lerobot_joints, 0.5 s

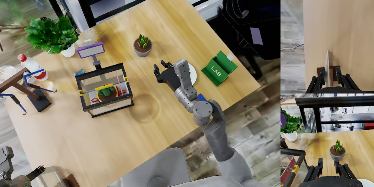R joints 2 9 -19 -120 13 45 -6, 514 -56 295, 90 34 -26, 35 -94 0, 26. L joints 73 54 -64 -122 -132 58 54, 210 483 164, 23 5 -97, 45 -89 6, 25. Camera 177 83 1025, 31 -6 -95, -18 -98 0
{"right_j1.pos": 2.3, "right_j2.pos": 9.2, "right_j3.pos": -19.2, "right_j4.pos": -119.9, "right_j5.pos": 12.9, "right_j6.pos": 44.7, "right_j7.pos": -6.2, "right_grip.pos": 36, "left_j1.pos": 73.0, "left_j2.pos": 54.0, "left_j3.pos": -64.4, "left_j4.pos": -122.4, "left_j5.pos": -131.6, "left_j6.pos": 58.2, "left_j7.pos": 54.0, "left_grip.pos": 35}

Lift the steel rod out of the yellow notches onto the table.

{"right_j1.pos": 2.3, "right_j2.pos": 9.2, "right_j3.pos": -19.2, "right_j4.pos": -119.9, "right_j5.pos": 12.9, "right_j6.pos": 44.7, "right_j7.pos": -6.2, "right_grip.pos": 36, "left_j1.pos": 70.3, "left_j2.pos": 51.5, "left_j3.pos": -68.5, "left_j4.pos": -127.4, "left_j5.pos": -132.0, "left_j6.pos": 59.3, "left_j7.pos": 51.9, "left_grip.pos": 35}
